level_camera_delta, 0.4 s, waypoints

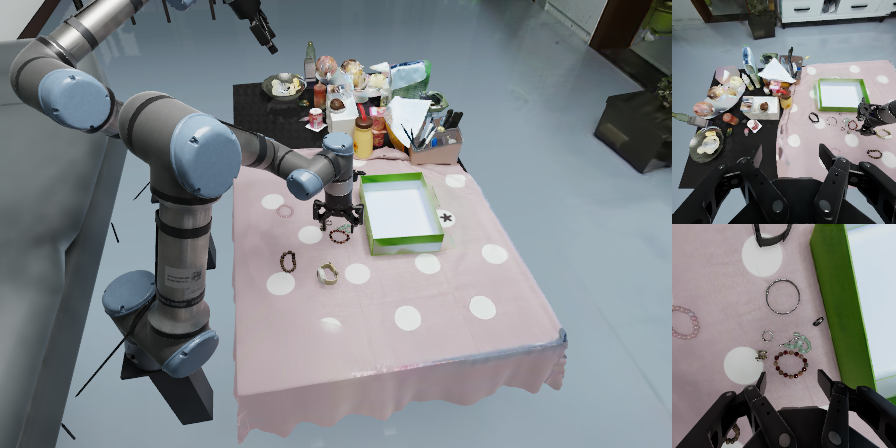R 8 955 886, 1 100 0, 99 -1 -16, 79. L -177 569 1252, 47 87 11, 16 4 -99, 88. Camera 996, 0 72 69, 100 0 0

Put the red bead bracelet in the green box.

R503534501499487501499
